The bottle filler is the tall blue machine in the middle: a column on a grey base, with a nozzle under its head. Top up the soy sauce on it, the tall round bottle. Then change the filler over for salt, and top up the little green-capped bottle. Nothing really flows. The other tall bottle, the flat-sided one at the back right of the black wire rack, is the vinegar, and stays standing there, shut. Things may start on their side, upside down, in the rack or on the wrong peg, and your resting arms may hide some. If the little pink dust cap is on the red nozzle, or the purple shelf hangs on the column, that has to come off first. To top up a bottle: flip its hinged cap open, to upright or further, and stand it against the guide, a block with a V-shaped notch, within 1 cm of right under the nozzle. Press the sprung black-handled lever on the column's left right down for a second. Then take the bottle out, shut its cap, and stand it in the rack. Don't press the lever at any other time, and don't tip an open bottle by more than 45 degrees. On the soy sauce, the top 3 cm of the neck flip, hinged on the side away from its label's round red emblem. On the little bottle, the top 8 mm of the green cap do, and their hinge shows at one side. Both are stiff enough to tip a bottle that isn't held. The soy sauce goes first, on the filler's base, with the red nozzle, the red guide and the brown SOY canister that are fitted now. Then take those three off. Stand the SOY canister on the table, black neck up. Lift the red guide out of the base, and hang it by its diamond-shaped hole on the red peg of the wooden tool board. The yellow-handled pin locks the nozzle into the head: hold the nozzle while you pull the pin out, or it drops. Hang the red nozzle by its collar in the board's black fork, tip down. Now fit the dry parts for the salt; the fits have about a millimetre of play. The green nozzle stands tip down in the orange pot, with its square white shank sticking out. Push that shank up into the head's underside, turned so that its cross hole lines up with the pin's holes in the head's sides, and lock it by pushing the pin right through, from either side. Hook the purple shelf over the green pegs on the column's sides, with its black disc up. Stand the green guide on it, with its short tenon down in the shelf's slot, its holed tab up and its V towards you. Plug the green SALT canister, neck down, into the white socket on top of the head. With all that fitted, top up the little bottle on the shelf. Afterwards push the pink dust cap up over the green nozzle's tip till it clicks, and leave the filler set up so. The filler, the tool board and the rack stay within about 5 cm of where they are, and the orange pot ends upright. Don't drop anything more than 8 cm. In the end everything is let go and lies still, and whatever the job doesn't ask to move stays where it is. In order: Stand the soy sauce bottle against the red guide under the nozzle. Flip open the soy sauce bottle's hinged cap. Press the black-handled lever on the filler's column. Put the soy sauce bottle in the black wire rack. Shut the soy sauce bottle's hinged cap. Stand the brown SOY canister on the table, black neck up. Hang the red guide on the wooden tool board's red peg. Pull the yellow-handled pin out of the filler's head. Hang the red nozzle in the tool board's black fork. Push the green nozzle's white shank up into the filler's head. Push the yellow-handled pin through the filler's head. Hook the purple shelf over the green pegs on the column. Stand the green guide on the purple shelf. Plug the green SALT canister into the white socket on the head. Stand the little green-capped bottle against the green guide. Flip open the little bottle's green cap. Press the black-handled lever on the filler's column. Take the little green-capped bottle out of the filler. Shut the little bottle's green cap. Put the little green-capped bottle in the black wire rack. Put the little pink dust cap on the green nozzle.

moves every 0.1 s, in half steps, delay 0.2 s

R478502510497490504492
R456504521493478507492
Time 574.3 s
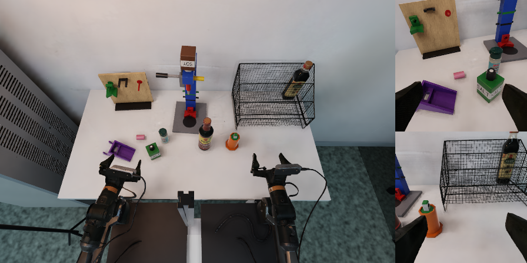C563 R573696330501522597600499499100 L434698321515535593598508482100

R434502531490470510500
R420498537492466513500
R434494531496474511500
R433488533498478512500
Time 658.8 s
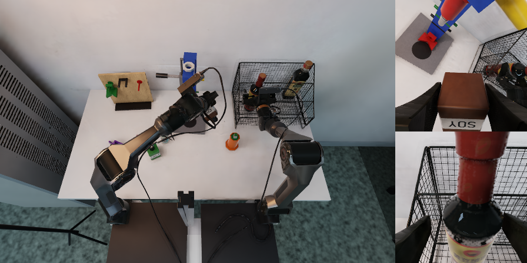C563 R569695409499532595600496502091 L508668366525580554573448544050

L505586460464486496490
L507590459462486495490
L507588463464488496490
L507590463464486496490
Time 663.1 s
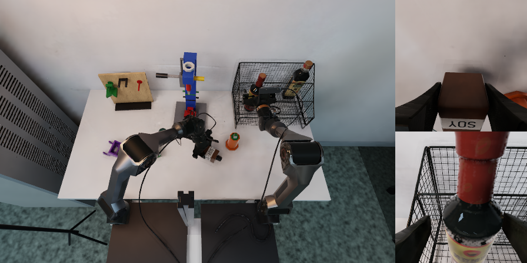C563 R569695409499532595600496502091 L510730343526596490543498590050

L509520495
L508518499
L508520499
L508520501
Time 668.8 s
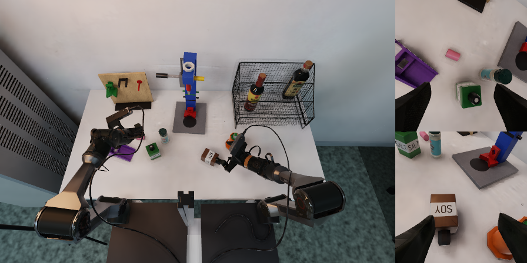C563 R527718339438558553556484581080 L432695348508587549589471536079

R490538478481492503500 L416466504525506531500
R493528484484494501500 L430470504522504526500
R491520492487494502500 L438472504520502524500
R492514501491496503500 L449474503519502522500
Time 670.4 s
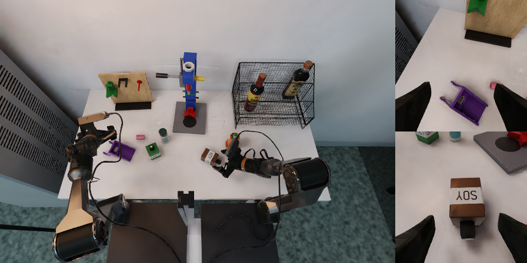C563 R524727334434563540550498586080 L407687347485573566596495528079

L495488503508498503500
L495488503506498503500
L495488503506498503500
L496492501
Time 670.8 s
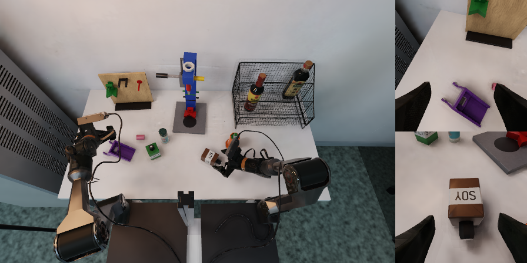C563 R524727334434563540550498586080 L406687347484572567596494528079

L498494502
hold
hold
hold
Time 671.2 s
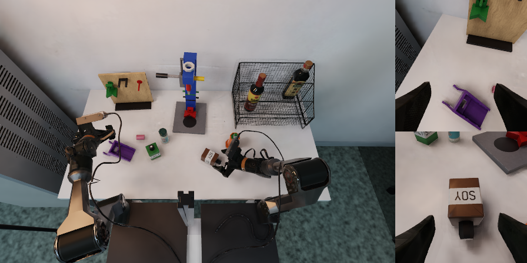C563 R524727334434563540550498586080 L406686348483571568596495529079

hold
hold
R484508509
R469516517502498502500
R471514515
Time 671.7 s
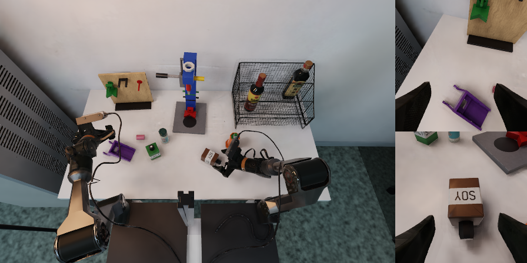C563 R523728335434563540550498586080 L406686348483571568596495529079

R473516516
R473518514
R473520514504500501500
R482514511
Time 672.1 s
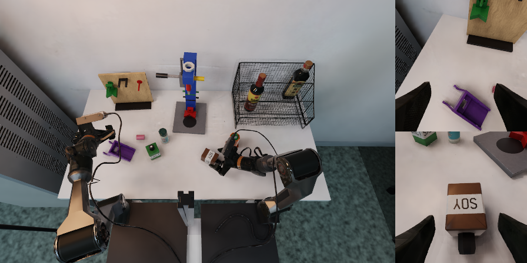C563 R519730337433563539550499587080 L406686348483571568596495529079

R484512509
R486510508
R485510505
R485510505
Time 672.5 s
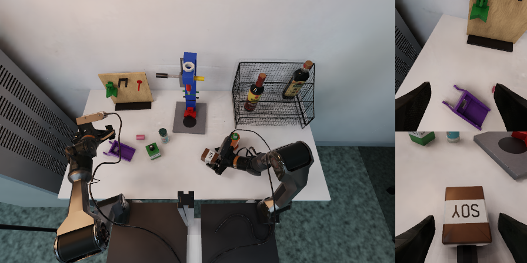C563 R516733338433562540550498586080 L406686348483571568596495529079

R485512505
R486512508
R489508506
R493504503
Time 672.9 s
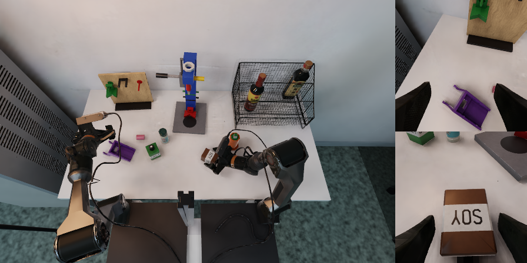C563 R514735339433562540550498586080 L406686348483571568596495529079

R496502499
hold
hold
R496500497500498498460
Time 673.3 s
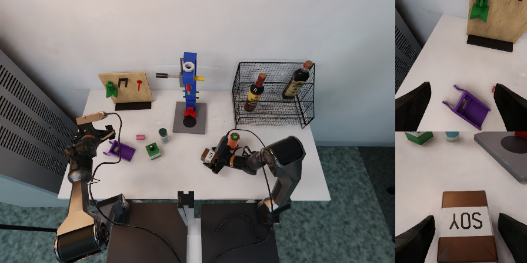C563 R514735340433562541550498586080 L406686348483571568596495529079

R498500498500500498460
R500500500500500500470
R502502500500500500487
R502500500500500500487
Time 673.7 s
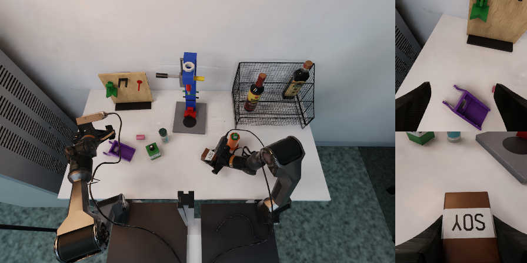C563 R513735340433562540550498587050 L406686348483571568596495529079

R500500500500500500487
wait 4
R500484498 L524508516505508497482
R500466498 L547518535507514493482
R500460498 L552520540507516493490
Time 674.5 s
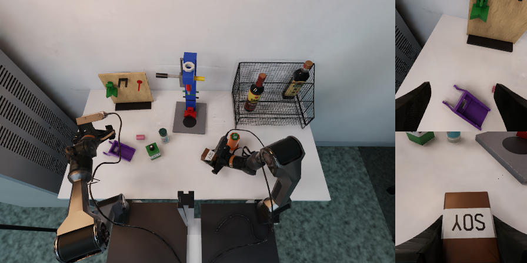C563 R513735340433562540550497587050 L407686348484571569596495528070

R498464500500500498490 L557524544508516491500
R500472502503500496490 L563530547506516491500
R501476504503500492490 L568532550508518491500
R497478504505500495490 L552528540505512493500
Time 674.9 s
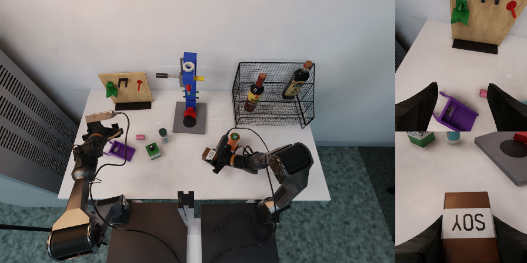C563 R515731339435564540550496586050 L416688354493567574598490518061

R497482504505500497490 L552524540507512495500
R499486506505500497490 L560526543505512495500
R501486506505500497490 L569532549505514495500
R501486508 L552526538505508497500
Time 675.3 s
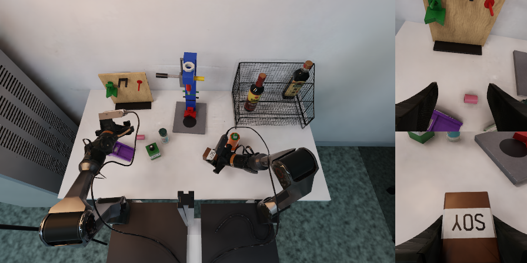C563 R515731339438567540549493587050 L426692361502564576599486509061

R499486508504502499490 L552524538507508497500
R501486508505502497490 L558526541506508499500
R501486506505502497490 L567530546507510497500
R501484508 L552524538507506497500
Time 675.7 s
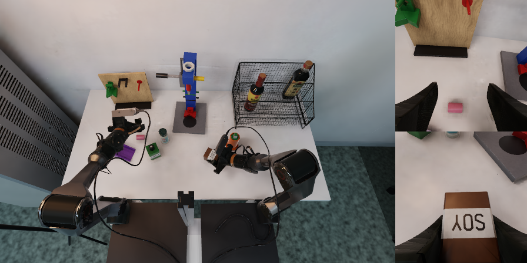C563 R516731338440569541549491587050 L437696366508562578599486501061

R508484510507502493490 L554518540509506497500
R519486509508502487490 L561516545510506500500
R527488507509502483490 L570520551510508502500
R521488508506504487490 L554516542508504501500
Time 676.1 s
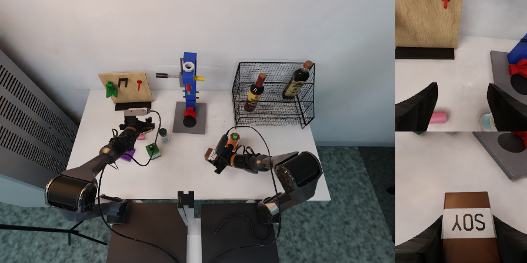C563 R519731339445572542549486586050 L448701372513559580599484496061

R530490505507504485490 L554516540510502502500
R542490503508504479490 L560520541512502502500
R554490503508504475490 L571524545511504504500
R545494500506504479490 L554518538510502504500
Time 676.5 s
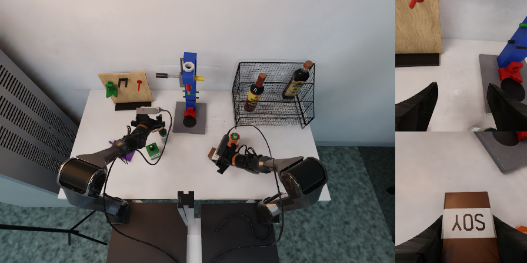C563 R523730339452575545548480585050 L457704377515556582599485492061

R549496498504504478490 L555520536511502504500
R557496500504504474490 L561522535514500502500
R565494499505504472490 L572526539513502504500
R553496497504502476490 L557520532512500502500
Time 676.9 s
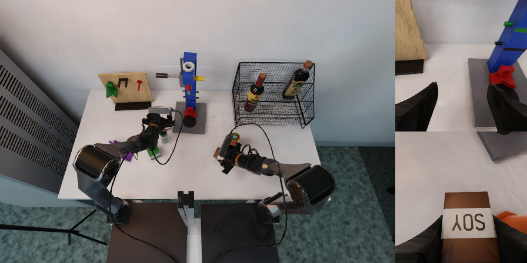C563 R531730340462579548546471584050 L467708382516551585599488488061

R557496498502502474490 L556524528513498504500
R563494501503502472490 L560530527515496505500
R573492502504502468490 L571534526517496505500
R555494501504500476490 L549524521512498502500
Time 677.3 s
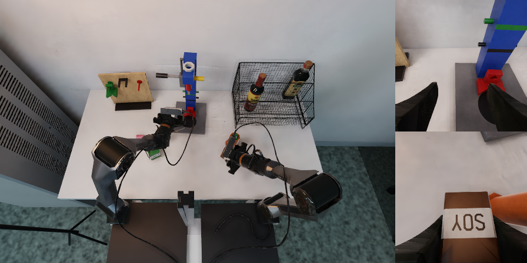C563 R540730339474583549542464583050 L478712386516545588599491487061

R562492503503500472490 L546528514514496502500
R574490507502500468490 L551534511518494501500
R572492506500500467490 L547532510518492501500
R578490509498498465490 L537528507516490501500
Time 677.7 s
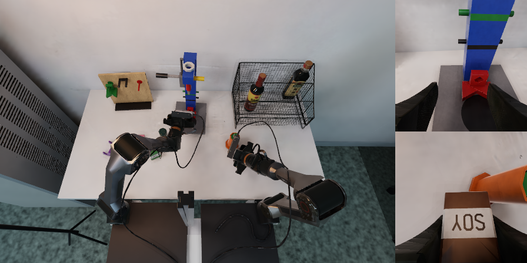C563 R550730340487586550536457583050 L488717388515538591599494486061

R583486512498498465490 L525522506516488499500
R575484513497500469490 L515516507514490500500
R577486511496500467490 L509512506510492500500
R583486512492498466490 L503508507508492499500
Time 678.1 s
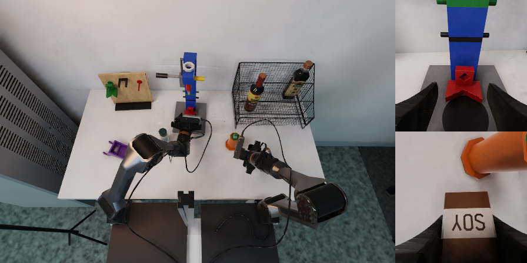C563 R563730340503588547525454585050 L494721388511530595599496490061

R577488513493498468490 L501504506506492499500
R581490510488496465490 L499504504504494499500
R588492509484498465490 L497504504
R578492507485498469490 L497506504
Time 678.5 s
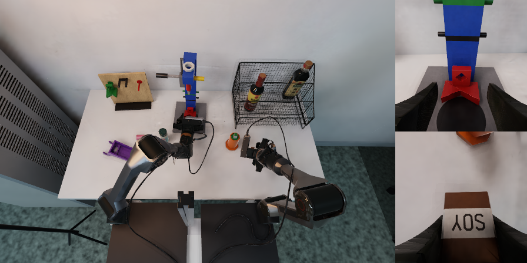C563 R576729342518589542516455588050 L494722389509526596600495492061

R582494506481496468490 L497506504
R588494505478496466490 L498504502
R579494504481498470490
R583492502479498468490
